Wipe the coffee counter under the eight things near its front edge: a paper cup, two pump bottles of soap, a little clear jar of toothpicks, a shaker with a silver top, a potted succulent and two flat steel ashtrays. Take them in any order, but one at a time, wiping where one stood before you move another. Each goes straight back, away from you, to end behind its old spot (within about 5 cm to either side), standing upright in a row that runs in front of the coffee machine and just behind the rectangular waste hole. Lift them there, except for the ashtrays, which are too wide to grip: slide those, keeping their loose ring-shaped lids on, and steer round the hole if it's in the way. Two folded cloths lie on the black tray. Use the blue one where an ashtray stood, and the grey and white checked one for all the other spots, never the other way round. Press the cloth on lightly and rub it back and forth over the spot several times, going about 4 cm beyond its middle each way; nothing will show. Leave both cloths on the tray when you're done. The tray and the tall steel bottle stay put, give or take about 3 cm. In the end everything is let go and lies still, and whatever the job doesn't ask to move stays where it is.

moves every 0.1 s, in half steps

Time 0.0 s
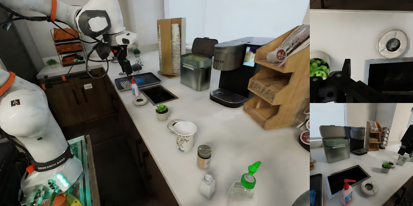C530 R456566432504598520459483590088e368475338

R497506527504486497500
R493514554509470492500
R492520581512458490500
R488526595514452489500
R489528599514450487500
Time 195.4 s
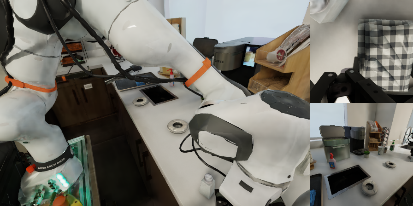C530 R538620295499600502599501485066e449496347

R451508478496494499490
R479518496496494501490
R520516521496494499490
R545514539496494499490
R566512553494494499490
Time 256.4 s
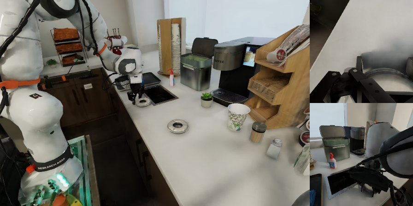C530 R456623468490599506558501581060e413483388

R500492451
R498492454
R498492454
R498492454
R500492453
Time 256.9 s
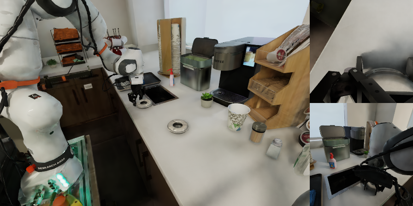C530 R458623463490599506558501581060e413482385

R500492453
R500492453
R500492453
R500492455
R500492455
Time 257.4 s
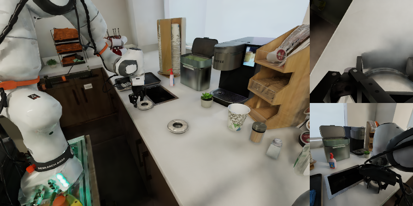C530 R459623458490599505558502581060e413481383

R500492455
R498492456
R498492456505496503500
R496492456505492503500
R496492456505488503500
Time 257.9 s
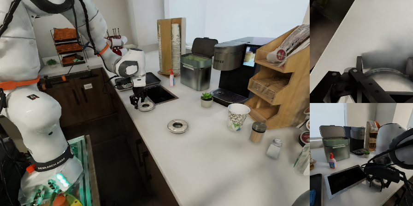C530 R461623454489599505557502582060e413480381

R496492454504488501500
R494492454505488503500
R492492455505484503500
R492492453505480503500
R492492453505478503500
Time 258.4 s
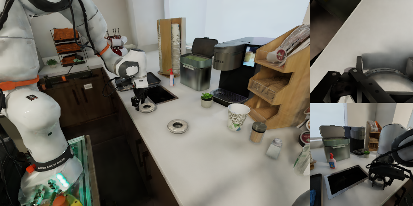C530 R462623449489599505547501588060e413479379

R490492453503480504500
R492492453503478504500
R494490452503478504500
R496490452501476504500
R496490452501478504500
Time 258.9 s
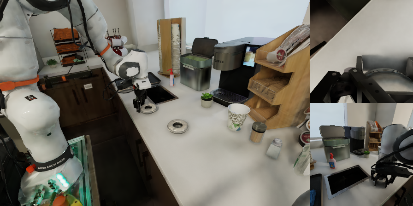C530 R464623445488599504535500594060e413479377

R498490452500478502500
R500490453500478502500
R502490453500476502500
R503490451498476502500
R506490452498476502500
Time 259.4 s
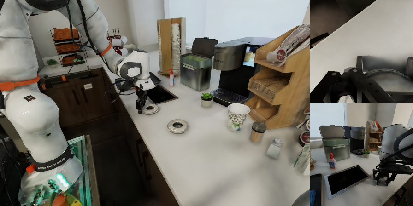C530 R466623441487599503522500598060e413478376

R506490454498476502500
R508492456500476502500
R509492458500476502500
R511492457500476502500
R511492459498476502500
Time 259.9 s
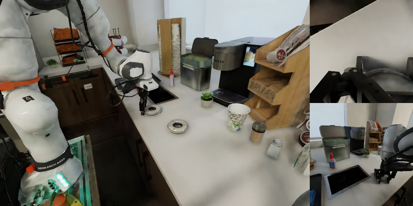C530 R469623436487599501508500600060e414478375

R511492461498476502500
R514492465498476502500
R516494467498474502500
R519494470498476502500
R522494474498476502500
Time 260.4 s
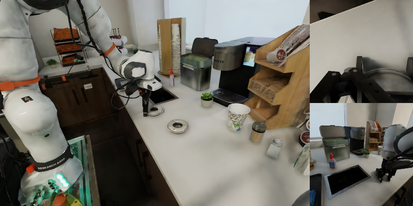C530 R472623432487599499494500600060e415478374

R524496477500476502500
R527498479500474502500
R527500481498474502500
R527502483498476502500
R528502487498476502500
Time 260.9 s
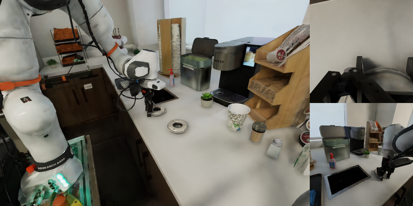C530 R476622430487599498480500598060e417479374

R530502489498478502500
R531504490498478502500
R531504490498478502500
R531504490498480502500
R530502495498482502500
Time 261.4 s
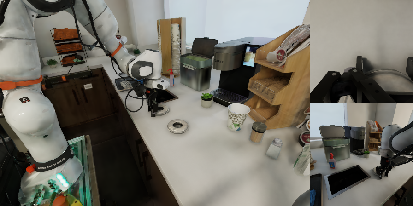C530 R481623430488599496468500595060e419480376

R530502497498484502500
R530502499498484502500
R531504501498484502500
R529504501498486502500
R529504501498488502500
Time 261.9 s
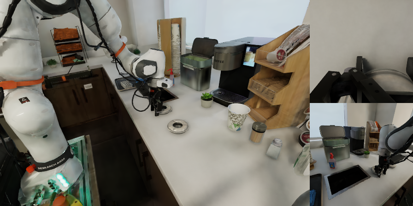C530 R485623431489599495461500592060e421482378

R529504503498490502500
R529504503498492502500
R529504505498492502500
R527504505498494502500
R527504505498494502500
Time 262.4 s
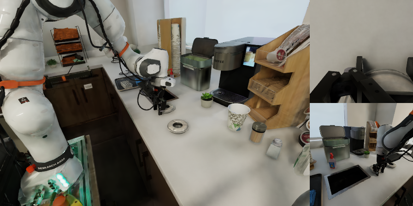C530 R490623433489599494458500591060e424484379

R527504505
R527504505
R529504505
R527504505
R528504507
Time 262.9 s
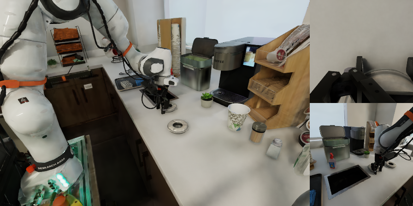C530 R494623435489599494457501590060e426485381

R528504507
R528504507500496500500
R528504507
R528504507
R528504507
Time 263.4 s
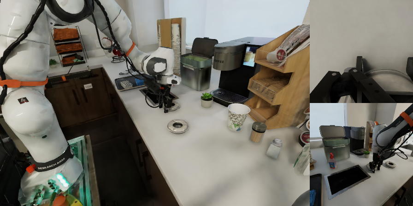C530 R498623437490599494456501590060e428487383

R530504507500498500500
R530504507
R528504507
R528504507502498500500
R528504507
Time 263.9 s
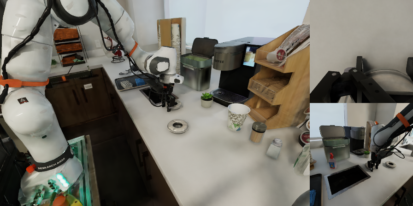C530 R503623440491599495457501590060e430489384

R528504507
R530504509
R530504511502498500500
R528506511
R526506510
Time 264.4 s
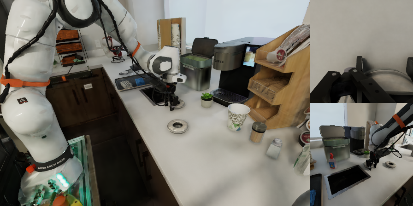C530 R507623442493600496457501590060e431491386

R526506510
R528504509500498500500
R528504511
R528506509
R528506509502498500500
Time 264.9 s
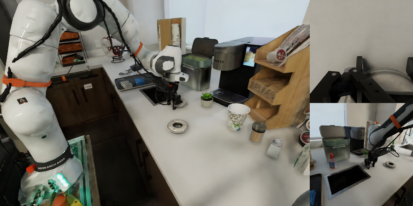C530 R511623444494600496456501590060e433493387

R530506509
R530506507
R530506509
R528506509502496500500
R528506509
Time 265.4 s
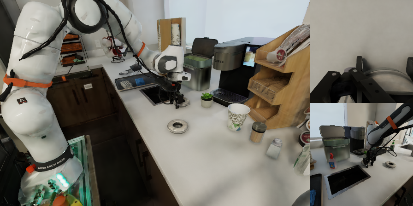C530 R516623446496600497456501590060e435496389

R528506509
R530506509502494500500
R530506509500494500500
R530506509500494502500
R530506509500492502500
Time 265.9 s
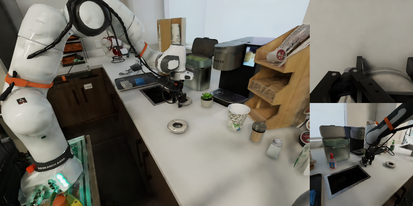C530 R520623449497600497455501589060e437498390

R532506507502490502500
R532506507502488500500
R532506507502488500500
R530506507502488502500
R530506509502486502500
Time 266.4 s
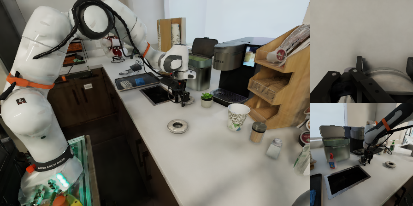C530 R525623450499600498449501586060e439501391

R530506509502482502500
R530506509502480502500
R530506509502480502500
R530506507502480502500
R530506509502478500500
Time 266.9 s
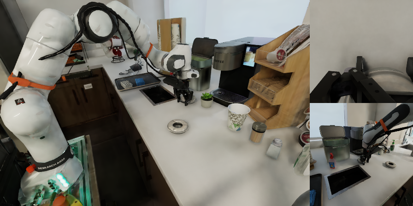C530 R529623452500600499440501580060e442504391

R528506511502476500500
R529506513502474502500
R527506514502474502500
R527506516502474502500
R527506516502472502500
